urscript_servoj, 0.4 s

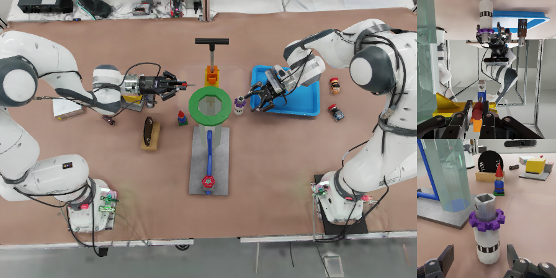R joints 15 28 3 -129 78 115 -153, 390 -174 66, -29 84 -45, 95 32 -1, 70. L joints 13 16 -35 -140 -102 106 -22, 391 112 238, -5 -100 0, 100 -5 0, 14. Camera -194 11 1120, 37 1 -93, -3 -100 -2
servoj([0.2569, 0.4827, 0.0579, -2.2589, 1.3665, 2.0048, -2.6780]) # right
rq_move(43) # right
servoj([0.2273, 0.2873, -0.6059, -2.4494, -1.7843, 1.8525, -0.3759]) # left
rq_move(212) # left

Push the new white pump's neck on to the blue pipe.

servoj([0.2920, 0.5170, 0.0904, -2.2417, 1.4453, 2.0764, -2.7034]) # right
rq_move(41) # right
rq_move(254) # left
